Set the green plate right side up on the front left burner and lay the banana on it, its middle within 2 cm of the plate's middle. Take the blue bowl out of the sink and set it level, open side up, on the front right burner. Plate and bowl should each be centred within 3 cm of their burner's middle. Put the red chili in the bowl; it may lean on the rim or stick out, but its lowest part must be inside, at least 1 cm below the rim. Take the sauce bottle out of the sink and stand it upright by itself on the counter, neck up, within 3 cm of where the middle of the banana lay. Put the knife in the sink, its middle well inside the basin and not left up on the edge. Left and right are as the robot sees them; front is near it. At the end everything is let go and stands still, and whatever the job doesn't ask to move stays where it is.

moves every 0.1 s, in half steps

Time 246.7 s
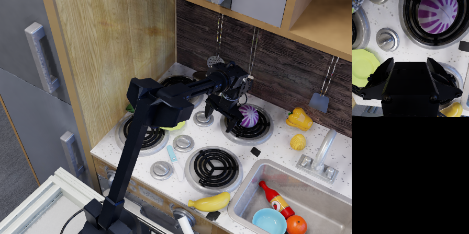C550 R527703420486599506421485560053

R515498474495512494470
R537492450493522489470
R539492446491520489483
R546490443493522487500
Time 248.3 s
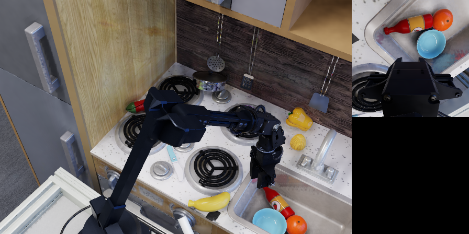C550 R547710381502598480469520593024

R527536451489520491500
R525538453489518493500
R521536470493514495500
R516534482495510494500
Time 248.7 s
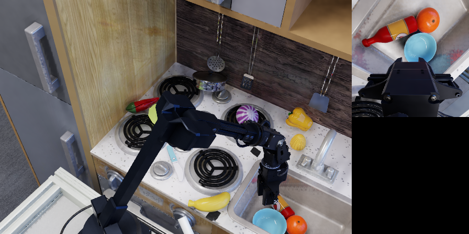C550 R550717375503596474481527595024

R515530486495508494500
R513522489497506494500
R515516490497504494500
R515514490
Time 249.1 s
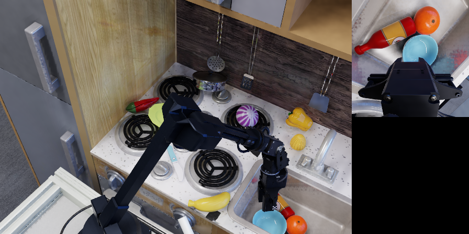C550 R551722374504595470487530594024

R513514491500502496500
R515512492499504494500
R512504495500502498500
R506498499
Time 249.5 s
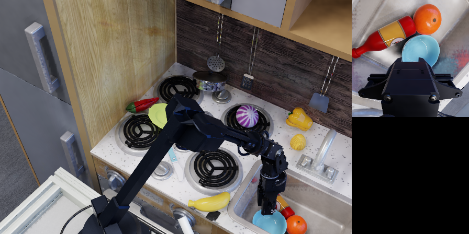C550 R551724373504595469489531594024

R508494501
R510494501
R510494499
R510494499
R508494499
R510494499
R510494499
R510494499
R510494499
R510494499
R510496501
R510496499
R510494499
R510494499
R510494499
R510494499
R510494501
R510494499
R510494499
R510494499
R510494499
R510494501
R510496501
R510496499
R510494499
R513522511504494496500
R518550520505492491500
R513540513503494494500
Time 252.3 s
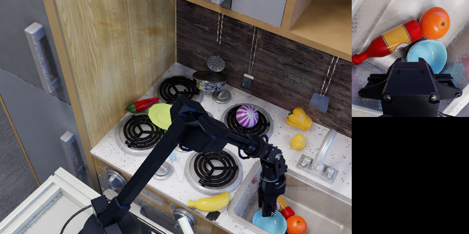C550 R552730375506596471488529595024

R507520507
R513506505
R510504503500498498476
R512500503500498498476
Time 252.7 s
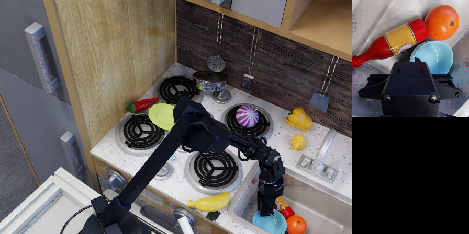C550 R552732375506596471488529595008

R510498503500498498489
R510498503
R510498501
R510498503
R492470501500498502496
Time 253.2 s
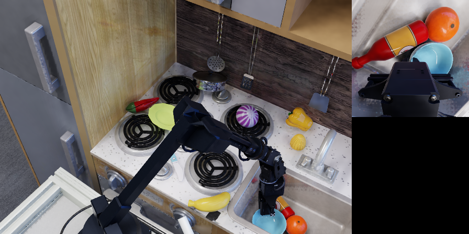C550 R552732375506596471488530595005

R476442498501498506496
R476430502
R483426508502496500496
R496458504500498498496
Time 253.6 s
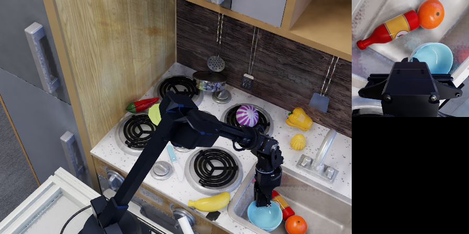C550 R548721375504595471487530595005

R508484501
R508496499
R508494499
R506496497
R506496497
R506496497
R506494499
R506494497
R506496497
R506496497
R506496499
R506496499
R506494499
R506494497
R506494497
R506496499
R508494499
R506494497
R506496497
R506496497
R506494497
R506494497
R506496497
R506496497
R506496499
R506496497
R497468506
R486442516502498500496
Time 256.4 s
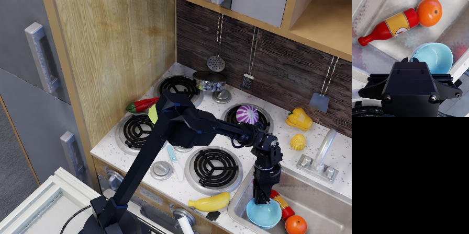C550 R547718376503595470487531594005

R470426537506500499496
R453424551506502497496
R449440553
R453452551504496500496
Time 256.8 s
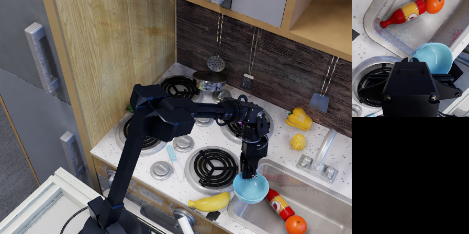C550 R538706385504596472488529595005

R458462542
R460466544504498500496
R459468550
R459470552506496499496
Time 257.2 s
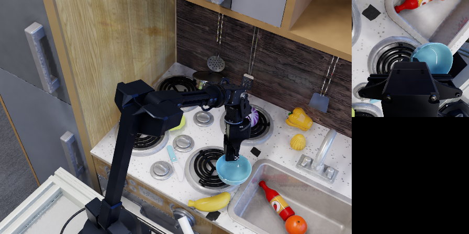C550 R529701393502596472487528595005

R461488554508496499496
R465502550506498497496
R470510543
R485506528504496500496
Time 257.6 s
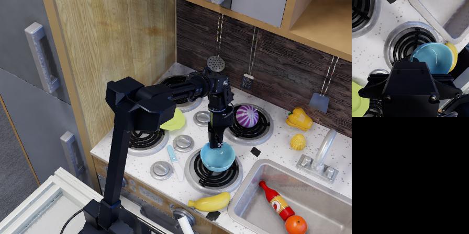C550 R521701401503596473487527596005

R495512513
R502522504
R502526502
R500522500500498500496
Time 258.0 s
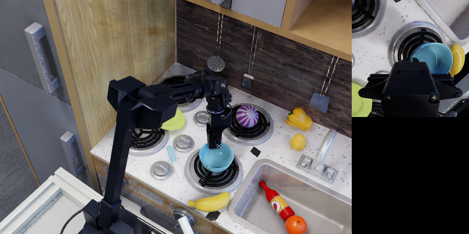C550 R521704402504597475487525596005

R498520498
R500516500
R500512502500500500496
R500514502
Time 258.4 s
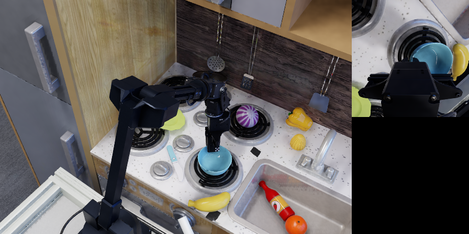C550 R521707402503597475487526596004

R504506500500498500515
R506496499500496500515
R506496499500498500511
R506498499
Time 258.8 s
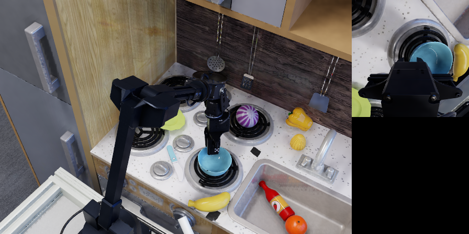C550 R521707402503597475487526596018

R506498501
R506498501
R506498501
R506498501
R506498501
R506498501
R506498501
R506498501
R506498501
R506498501
R506498501
R504498500
R504498500
R504498500
R506498501
R504498502
hold
R504498500
R504498502
R506498501
R504498500
R504498502
R504498502
R503472508
R503448514504498500500
R504446516519498504500
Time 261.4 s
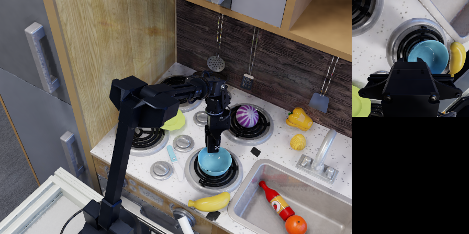C550 R520704403501597474486526596018

R501452512531500509500
R495458509535504510500
R487462507533506511500
R477472508533504511500
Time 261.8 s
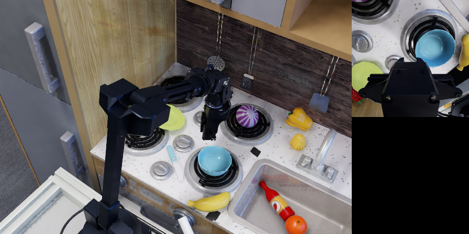C550 R516697406491600497486502599018

R471480509535502512500
R469488507535504512500
R471496509533506511500
R471504509533504511500
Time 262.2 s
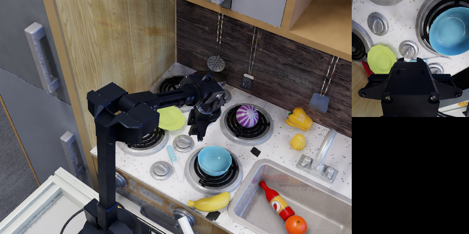C550 R509696408481596521490477597018

R471508509533504511500
R475518509531504513500
R477524510531504513500
R481530510529506513500
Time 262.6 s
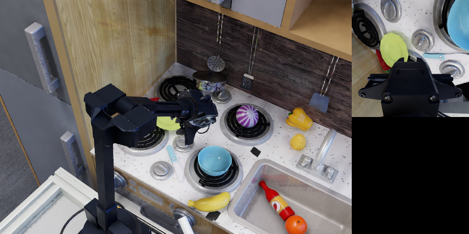C550 R502699412472585544494452588018

R485530508527506513500
R494522503515504509500
R496520502507502505500
R497518508508502501500
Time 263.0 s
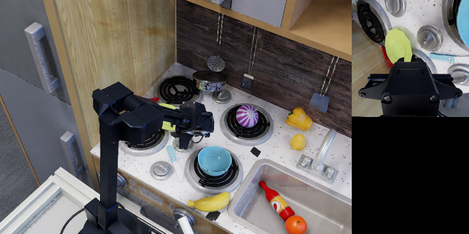C550 R500703413467577555499442581018

R497520506506502501500
R497516506504500502500
R495514507504500502500
R495514507504500502500
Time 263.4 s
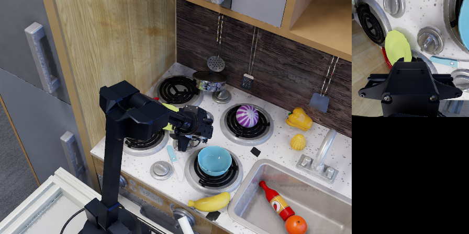C550 R499706415466574558501439579018

R494514505504500502500
R500504502
R504498500
R504498500
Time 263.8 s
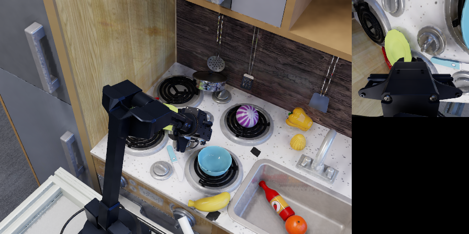C550 R498707415466573559501437578018

R504498500
R504498502
R504498502
hold
R504498502
R504498502
R504498502
hold
R496516519
R492534535502500498500
R491530529
R494516517
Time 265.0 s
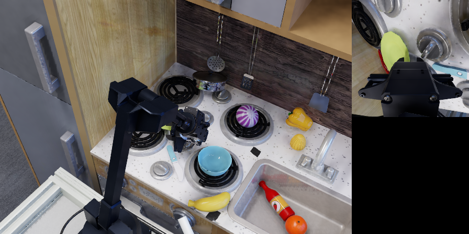C550 R497712419466573559502438578018

R497508514
R501506510502500498481
R501502506502500498481
R503498506502500498494
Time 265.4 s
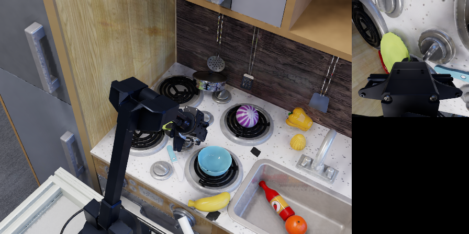C550 R496712420466573559501437578004

R502500504
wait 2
R498480502
R496462502502498500497
R496454500
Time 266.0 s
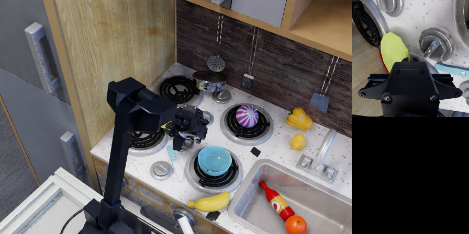C550 R496710419466574558502439579004

R498448504504496498497
R500468504
R502490502502500498497
hold
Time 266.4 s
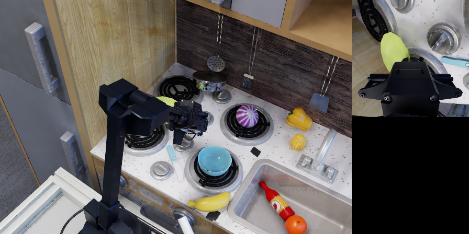C550 R496706419466574559501438578004

hold
hold
R498496500
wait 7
R478490486505500489497
R455478472508502479497
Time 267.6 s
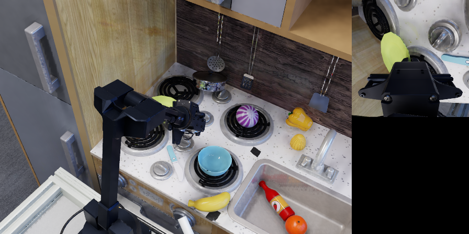C550 R494704418470574560498436577004

R453476475508502481497
R453492475508498481497
R449510469508500477497
R446516465506500481497
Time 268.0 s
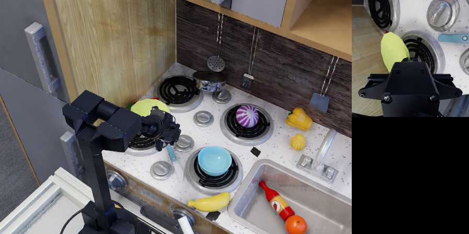C550 R485703413482574565488432573004

R464510478503498490497
R483520490
R494528497502500496497
R493536495
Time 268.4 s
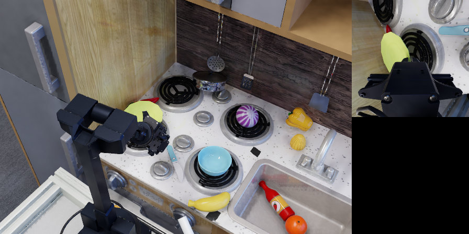C550 R482705412486571569483430569004

R491536493
R493530493496500500497
R493524493
R495520492
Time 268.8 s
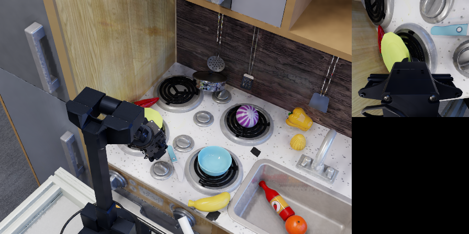C550 R482709411488572568482431570004

R493516495
R490516497
R494512497498498502514
R502506498498498500511
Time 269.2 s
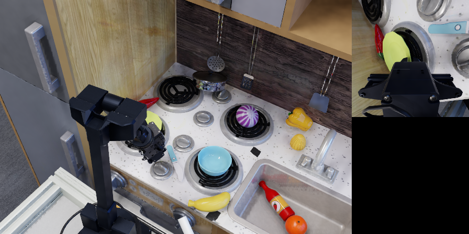C550 R481711411488573568482431570010

R502504498498500502507
R500504498
R500504498
R502504498
hold
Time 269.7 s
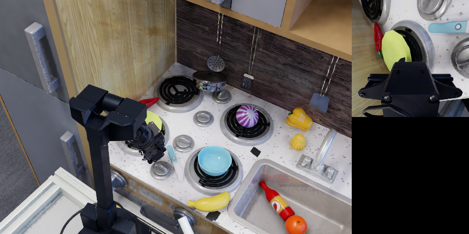C550 R481711411487573567481432570014

hold
R500504498
R502504498
R500504498
R500504498
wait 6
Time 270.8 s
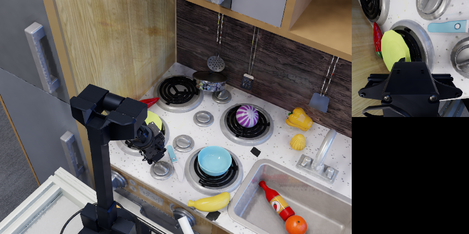C550 R481711410486573567482432571014

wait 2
R506484483498502498500
R515466466496504496500
R516446494489498493528
R514456515491498493528
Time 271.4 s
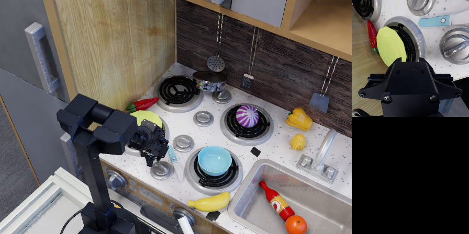C550 R482707406484578560483438577033

R516440543493492489515
R508450557479488494500
R506458578479486494500
R497478565484486498500
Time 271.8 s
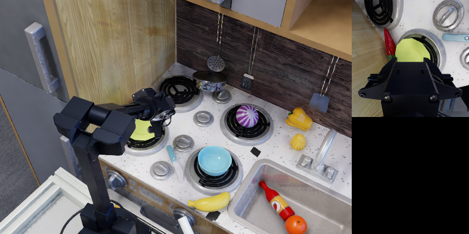C550 R485698417485586548477450583041

R498492562480488498500
R499494568474488499500
R499496568478488498500
R497504569478490498500
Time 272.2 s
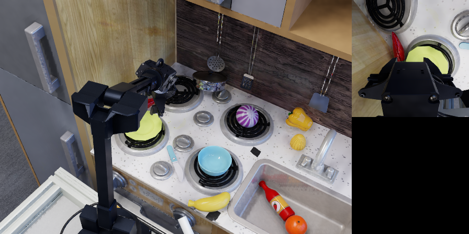C550 R486696429482594531471465589041

R497512565478490496500
R494514561480490498500
R494508539488492499500
R493518527492494497500
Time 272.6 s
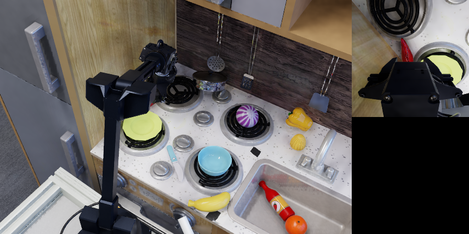C550 R486699439482597517467477591041

R492524519492496497500
R490524517492494499500
R489520513494496499500
R491514513496496498500
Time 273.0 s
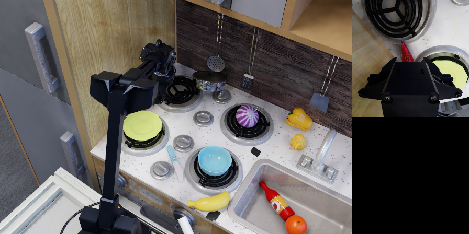C550 R486703441483598511465483592041

R491512513
R491512513496496498500
R491510511
R493508509
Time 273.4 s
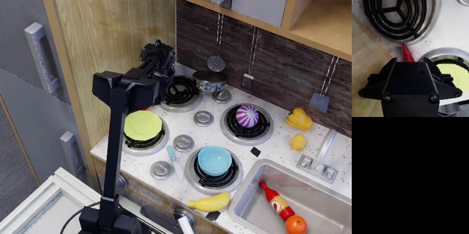C550 R485706443483598508463486592041

R495502507
R497496508504498500500
R497494506
R496494504
R497496506
R496496504
R497494506
R497496506
R497494506
R497494506
R497494506
R496496504
R496496504
R496496504
R496498502
R496498504
R496496504
R496498502
hold
R496498502
R496498502
R496498502
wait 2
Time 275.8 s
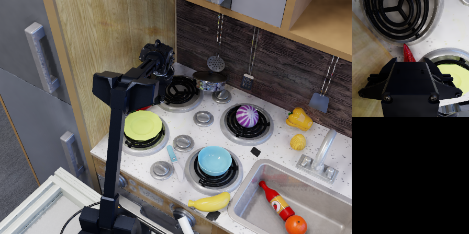C550 R485706443483598508463486592041

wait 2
R492528503
R486558505500500502500
R486560503
R490544497
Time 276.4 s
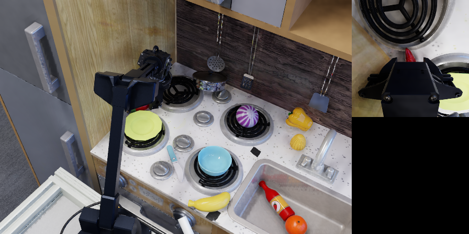C550 R483713445483598510463484592041

R494526497
R496514496498500502460
R498510496498500502460
R498508498498502502473
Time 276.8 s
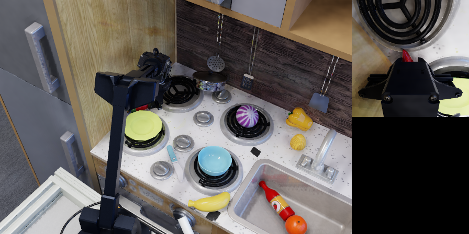C550 R483714445483598510459484590023

R496508496498506502478
R498508496498506502478
R498508498498506502478
R506476497498506500490
R514444497500508500490
R518430496500508498490
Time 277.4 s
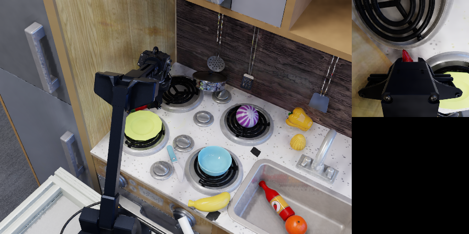C550 R483711444482598507462486592022

R520424498
R512456501
R504490500502502500490
R504502498
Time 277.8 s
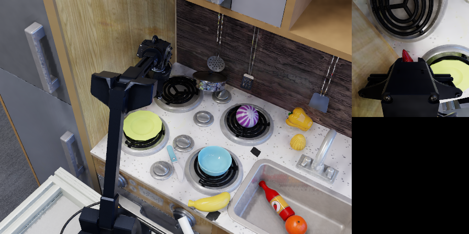C550 R484703444482598509462485591022

R506500497
R506500499
R506500499
R506500497
R506502497
R506500499
R504502500
R506502497
R506500497
R504500498
R504500498
R506500497
R506502499
R506502497
R504502498
R504500498
R504500498
R506502497
R506502497
R506502497
R506500497
R504500498
hold
R504500500
R524496479501502494490
R546490457501502486490
R546488457501502486490
R546486459503500488490
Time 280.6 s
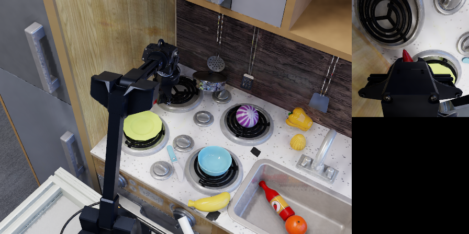C550 R490702438488599508464488592022

R549488453503500486490
R555484448502502484490
R538488462501502488490
R538488462501502488490
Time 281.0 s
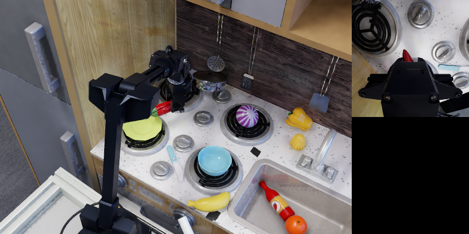C550 R499700429498600509463491592022

R546490455501500486490
R555488448500502484490
R540490462501502488490
R538490462503502488490
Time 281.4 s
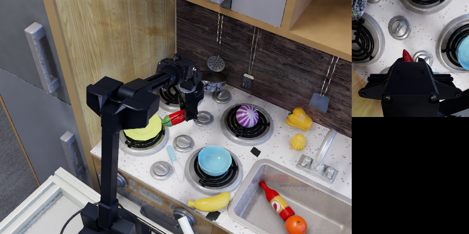C550 R508698421507599509463494593022

R545490453503500486490
R555488444500502484490
R540492462501502488490
R539494464501502488490
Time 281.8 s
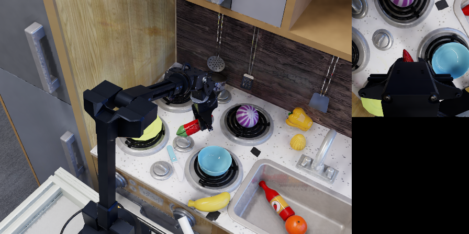C550 R516696412516598510463497593022

R545494453500500484490
R552492442500502484490
R538494460499502490490
R538502462499502488490
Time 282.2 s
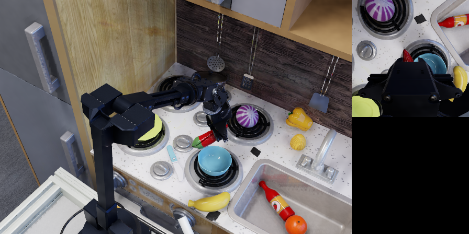C550 R525696404525596509464500593022

R542508458501500486490
R540508456501502488490
R521518474499502494490
R507528489
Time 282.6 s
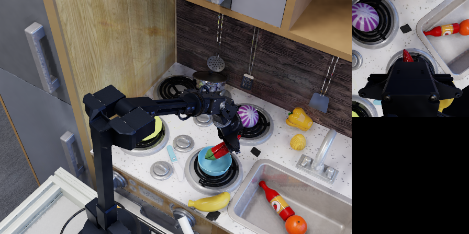C550 R531697398531594511465501594022

R499532494
R500528496
R499528494496502502490
R500524496
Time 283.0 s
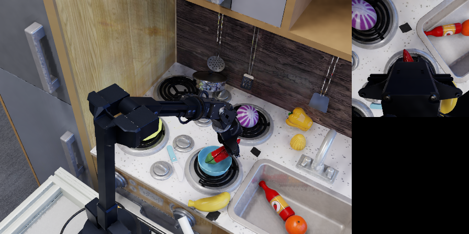C550 R531701398532594510464502593022

R500516496
R499516494
R501518494
R500512498498500500514
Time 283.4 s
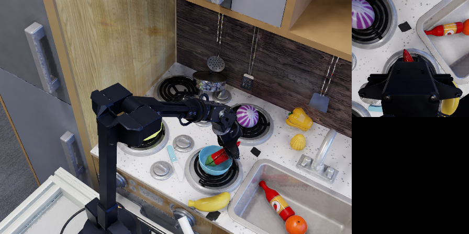C550 R531703397532594510464502593023

R498502502498500500514
R498502502500500502511
hold
R498504500
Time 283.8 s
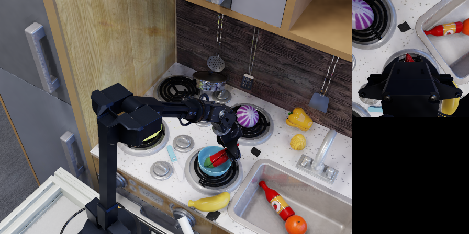C550 R531703397532594510465502594034

R498504500
R496504498
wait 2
R490482501500498500500
R480462500498496502500
R475464474497502510515
R477464454497508514515
